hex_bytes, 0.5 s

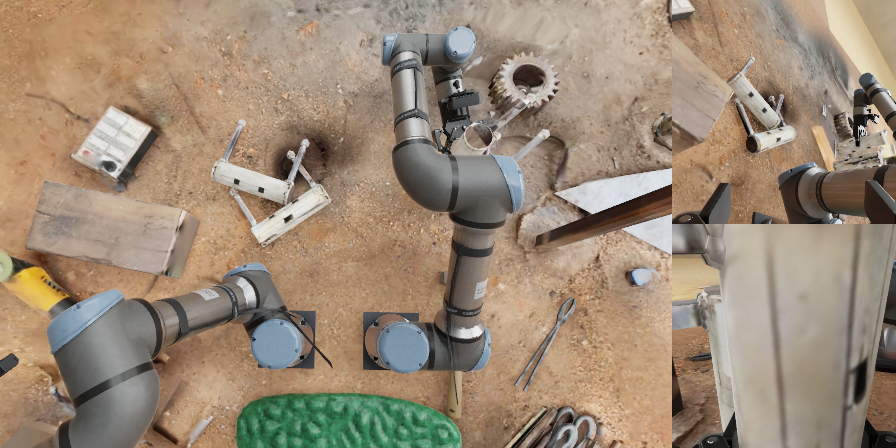R 346 1044 404, 21 26 -94, -98 0 -21, 72. L -600 779 -82, 57 47 68, 61 -79 3, 88. Camera 1257, -1 98 21, 100 1 0

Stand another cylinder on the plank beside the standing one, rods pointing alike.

75C7E3876800800800A31800800800800800800000
